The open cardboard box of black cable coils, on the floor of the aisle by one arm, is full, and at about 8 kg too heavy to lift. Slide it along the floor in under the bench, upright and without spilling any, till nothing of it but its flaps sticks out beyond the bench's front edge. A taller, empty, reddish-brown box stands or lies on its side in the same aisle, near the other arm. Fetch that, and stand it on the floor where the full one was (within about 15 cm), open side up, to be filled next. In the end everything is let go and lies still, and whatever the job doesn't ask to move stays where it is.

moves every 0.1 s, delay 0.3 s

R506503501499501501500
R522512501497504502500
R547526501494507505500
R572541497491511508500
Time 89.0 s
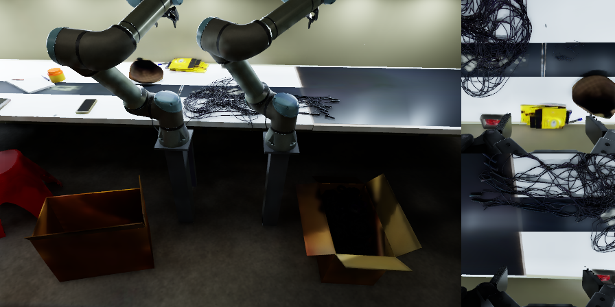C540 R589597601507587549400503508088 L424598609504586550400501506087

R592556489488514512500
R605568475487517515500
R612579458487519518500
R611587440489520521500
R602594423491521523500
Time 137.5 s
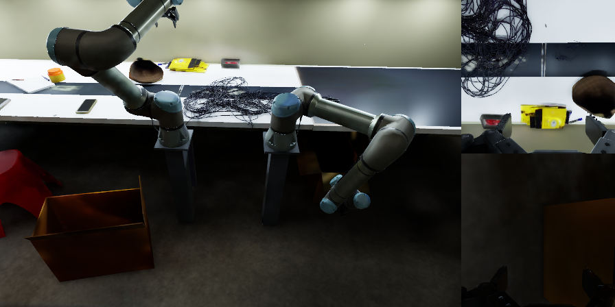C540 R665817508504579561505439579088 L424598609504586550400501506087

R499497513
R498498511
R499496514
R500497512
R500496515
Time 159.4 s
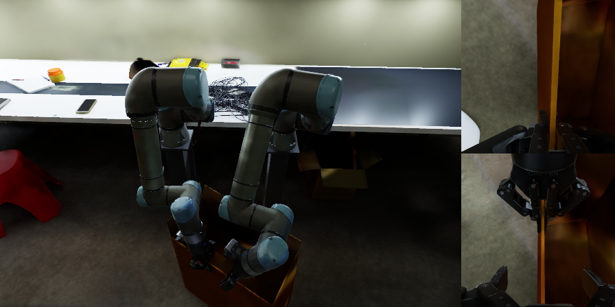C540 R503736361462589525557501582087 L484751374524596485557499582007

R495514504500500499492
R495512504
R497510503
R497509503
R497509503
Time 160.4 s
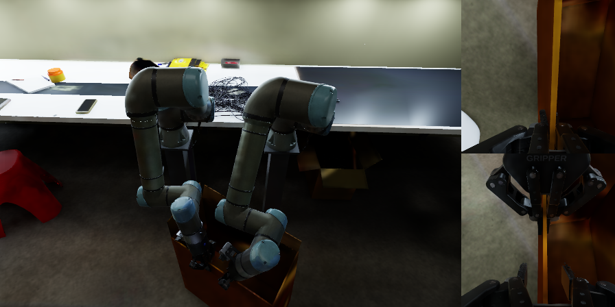C540 R499744364462589524557501582044 L484751374524596485557499582007

R498506501
R498505501
R498504501
R498504502
R499504502
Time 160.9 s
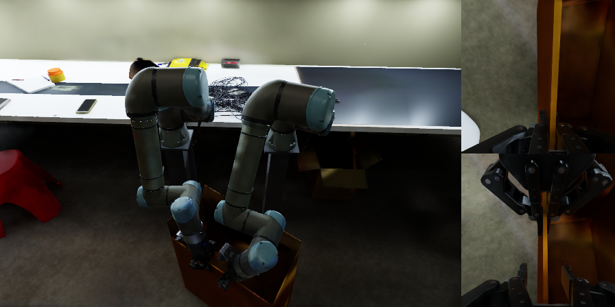C540 R498747364462589524557501582044 L484751374524596485557499582007

R499504502
R499504501
R499504501
R499504501
R498503501
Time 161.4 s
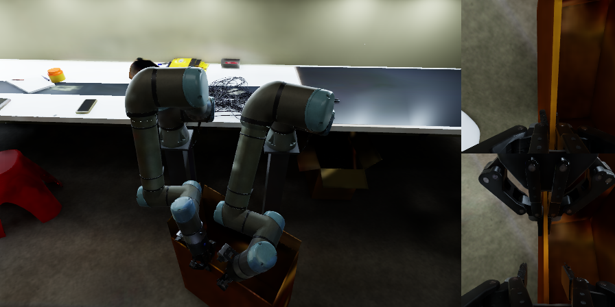C540 R497748365462589524557501582044 L484751374524596485557499582007

R498504501
R498504501
R499504501
R499503501
R499503501
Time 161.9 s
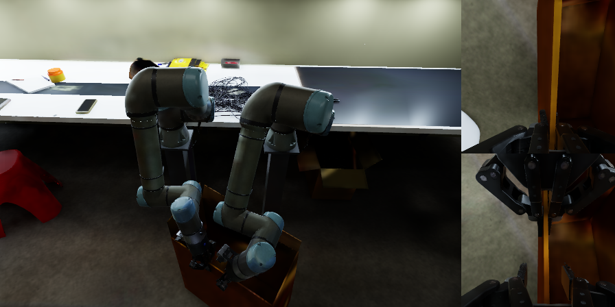C540 R497749365462589524557501582044 L484751374524596485557499582007

R499502501
R499502501
hold
hold
hold
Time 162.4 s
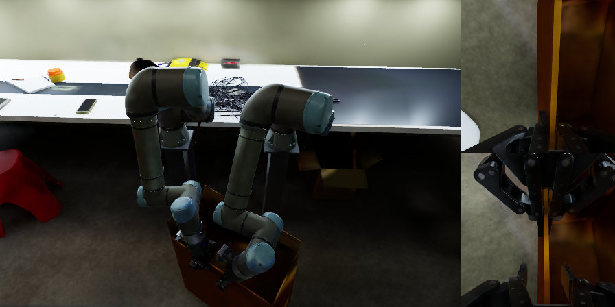C540 R496750365462589524557501582044 L484751374524596485557499582007

hold
R500500500500500500460
R500500500500500500460
R500500500500500500460
R500500500500500500476
R500500500500500500492
R500500500500500500494
R500500500500500500494
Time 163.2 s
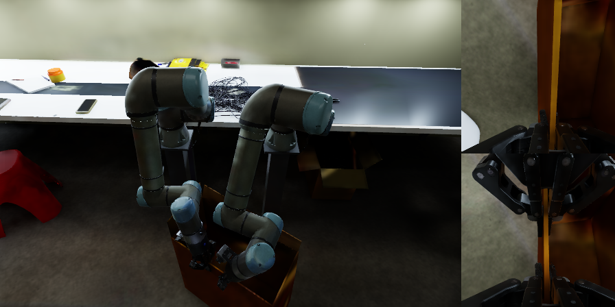C540 R496750365462589524557501582007 L484751374524596485557499582007

R500500500500500500494
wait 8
L499500500500500500540
L499499500500500500540
L497492501500500500540
L496484503500500500532
L491465504500500500519
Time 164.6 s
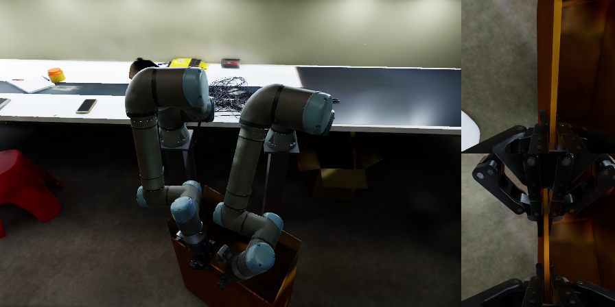C540 R496750365462589524557501582007 L484751374524596485557499582014

L488453506500500500506
L481443506
L477443505
L471443502
L469444501
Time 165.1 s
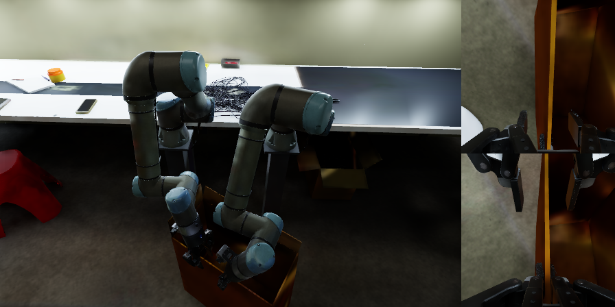C540 R496751365462589525557501582007 L481738376524596485557498582052

L469447501
L470449501
L477461500
L484472500
L493487499
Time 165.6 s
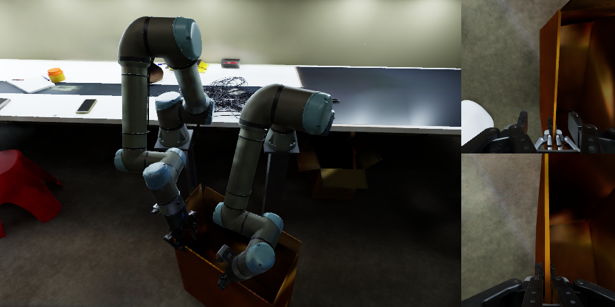C540 R496751365462589525557501582007 L468713378524596485557498582052

L497493499
hold
hold
hold
R505500498500499500494
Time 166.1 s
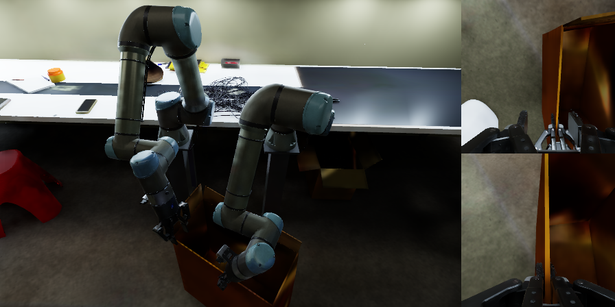C540 R496751365462589524557501582006 L462704378524596485557498582052

R519501494500495500494
R541503487500490500494
R564505482500484500494
R584506480500480500494
R603509483500475499494
R619510488500471499494
R633510496500468499494
R643510508500465500494
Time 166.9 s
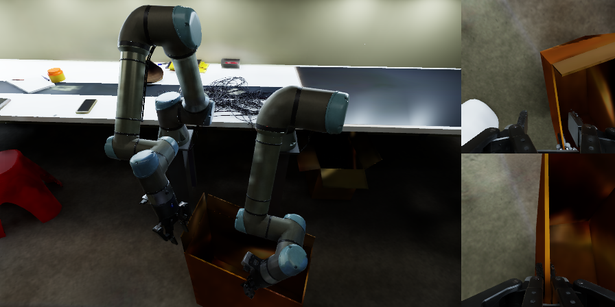C540 R521752358458589516538501592006 L462704378524596485557498582052

R649509523500463500494
R652509538500461500494
R596506529500475500494
R593506539500475500494
R602506554500471500494
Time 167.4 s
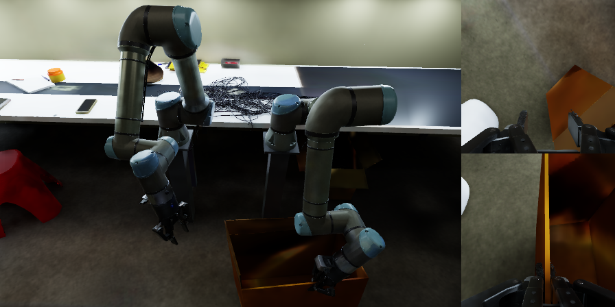C540 R584756359457590492485502599006 L462704378524596485557498582052

R591505550500474500494
R582504556500474500494
R585504570500471500494
R611505601500461500494
R593503603500464500494
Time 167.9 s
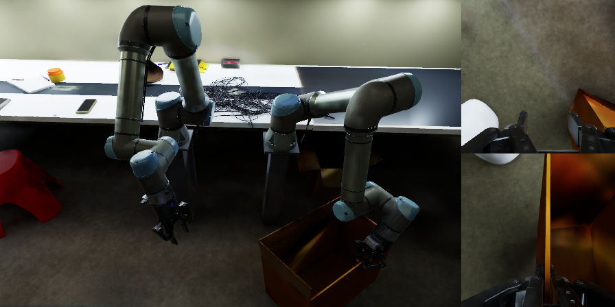C540 R628758377464590475447502585006 L462704378524596485557498582052

R578502604499466500494
R562502600499469500494
R548501592499472500494
R535501581500476501494
R525501567500480500494
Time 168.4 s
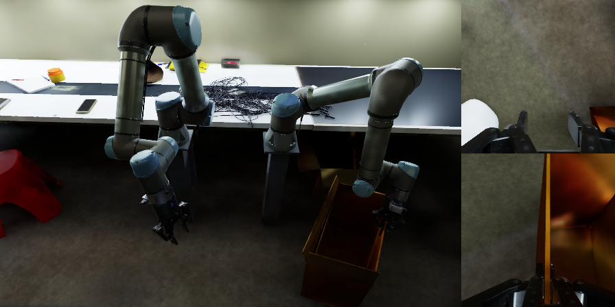C540 R671759419483590459410503544006 L462704378524596485557498582052

R517500550500485500494
R509500530500491500494
R504500513500496500494
R501500503
hold
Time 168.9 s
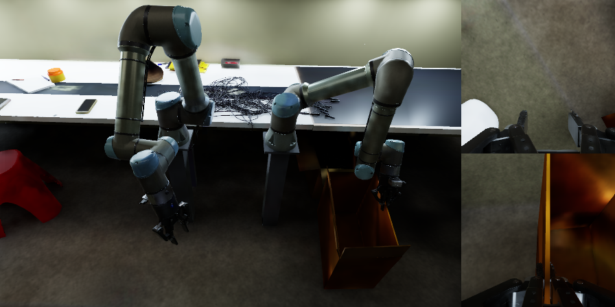C540 R685759449496589455401503513006 L462704378524596485557498582052

hold
hold
R500504501499500501494
R500507501498500501494
R500508500
R500507500498500501494
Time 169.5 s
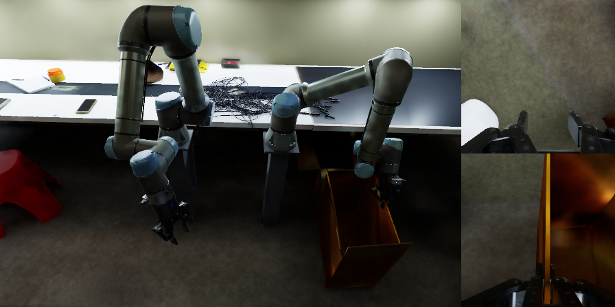C540 R686759453498589455401503510006 L462704378524596485557498582052

R501506499498500501494
R501506500
R501506500498500500494
R501505500
R501504499
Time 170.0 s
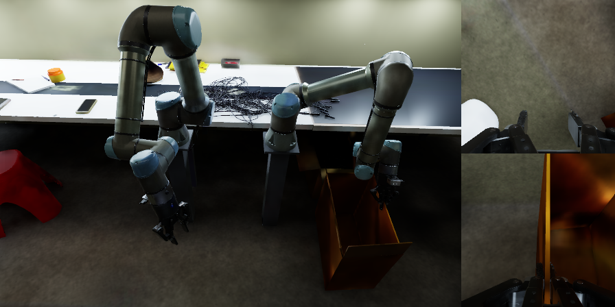C540 R686763453496588452401501510006 L462704378524596485557498582052

R500503499499500501494
R501503499
R500503500
R501503500
R500503500
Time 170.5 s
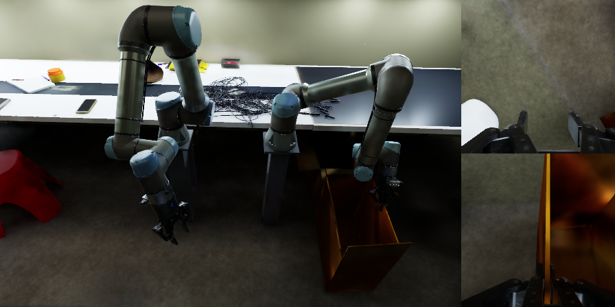C540 R686765453496587451400501510006 L462704378524596485557498582052

R501503500
R500503500
R501503500
R501503500
R501503500
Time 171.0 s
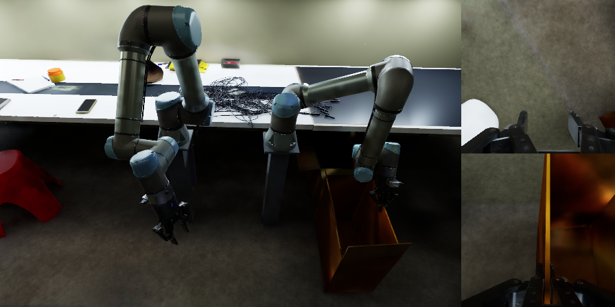C540 R686766453495587451400500510006 L462704378524596485557498582052

R500503500
R500502500
R500503500
R500502500
hold
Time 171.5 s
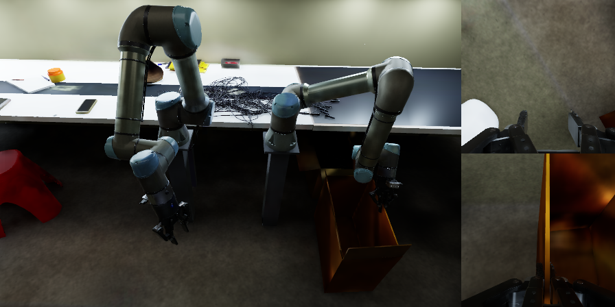C540 R687767452496587450400501510006 L462704378524596485557498582052

hold
hold
R500500501500500500540
R500500501500500500540
R500493504500500500540
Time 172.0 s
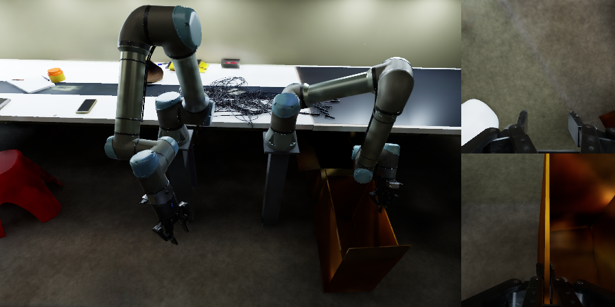C540 R687768452496587450400501510006 L462704378524596485557498582052

R500487508500500500532
R503470515499500500519
R505460520499500499506
R511450517
R516449510
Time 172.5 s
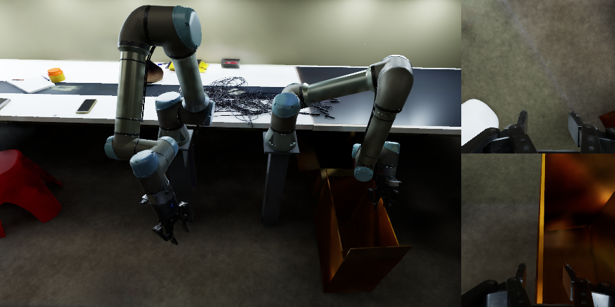C540 R686765454495587451400500510050 L462704378524596485557498582052

R524449500
R527451495
R523463493
R516473495
R508487497
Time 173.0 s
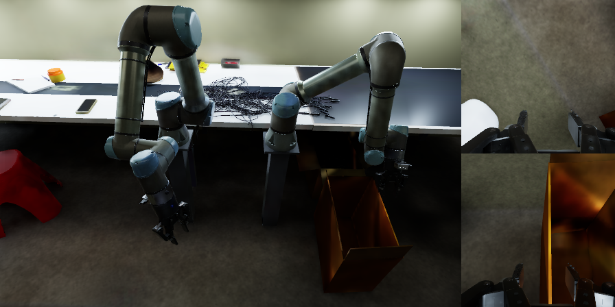C540 R693744459496587450400501510053 L462704378524596485557498582052

R505493498
R501498499
R501499500
hold
hold
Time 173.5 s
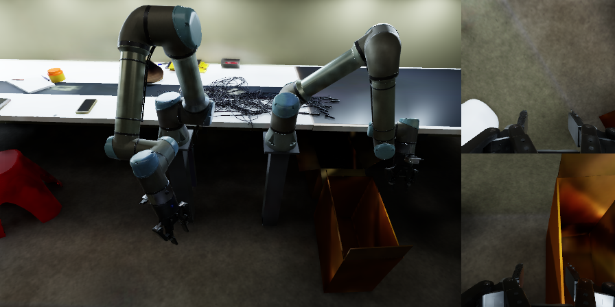C540 R698735457496586450400501510053 L462704378524596485557498582052

hold
hold
hold
hold
hold
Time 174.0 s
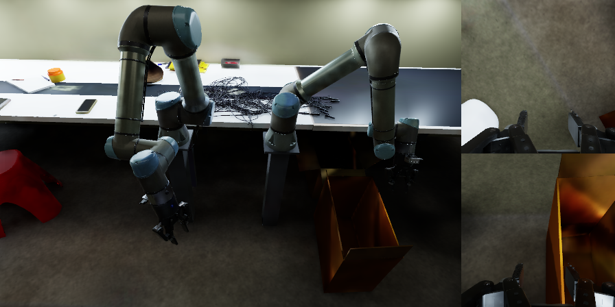C540 R698735457496586450400501510053 L462704378524596485557498582052

hold
hold
hold
hold
hold
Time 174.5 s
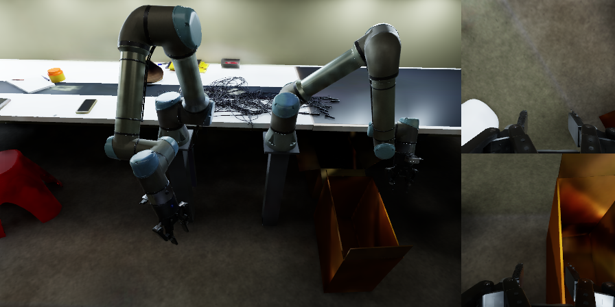C540 R698735457496586450400501510053 L462704378524596485557498582052

done
